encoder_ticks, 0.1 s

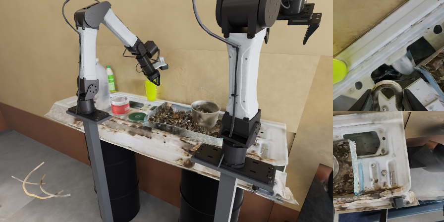R joints -14 76 98 -84 -6 -11, 270 -358 411, 49 -1 -87, -2 -100 0, 98. L joints -10 99 58 -15 1 22, 412 233 160, 54 -12 -83, -48 -86 -19, 28. Camera -448 -387 440, 77 50 -40, 54 -84 0
1894,2912,3167,1092,1982,1926,98,1933,3175,2703,1879,2063,2297,28

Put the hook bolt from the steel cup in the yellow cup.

1894,2912,3167,1092,1982,1926,98,2044,3167,2686,2031,2052,2253,17
